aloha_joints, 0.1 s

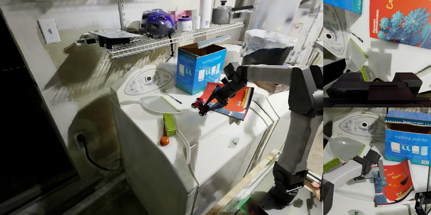R joints -21 102 84 -45 -30 51, 406 -36 84, 54 32 -78, -72 -30 -62, 25. Camera 4 538 547, 66 -50 -57, -60 -80 0
[-0.373, 1.784, 1.458, -0.791, -0.522, 0.890, 0.33]

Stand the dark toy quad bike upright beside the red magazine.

[-0.391, 1.876, 1.568, -0.968, -0.494, 1.070, 0.19]
